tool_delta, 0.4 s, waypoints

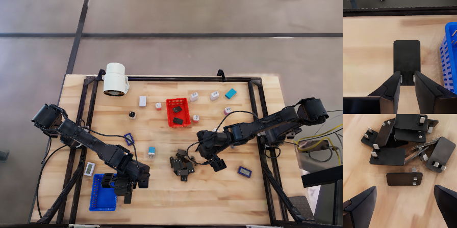R 141 981 223, -53 81 -23, -39 0 92, 60. L -178 968 70, 1 83 -56, -100 2 1, 14. Camera 1041, 1 91 41, 100 -1 0

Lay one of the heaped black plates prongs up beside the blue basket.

R500501500499500501501 L501501501499501498492
